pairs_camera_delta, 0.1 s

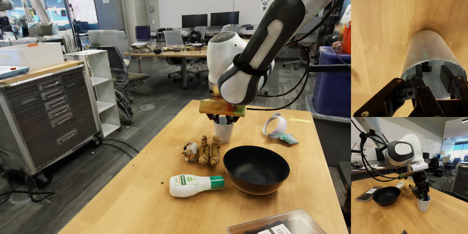R 181 30 792, 17 71 69, -94 -9 32, 28. Camera 433, -5 -90 -42

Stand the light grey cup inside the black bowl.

position x=+1 y=-11 z=-7 rotation rx=-0.8 ry=+0.2 rz=-0.2 grip=+1
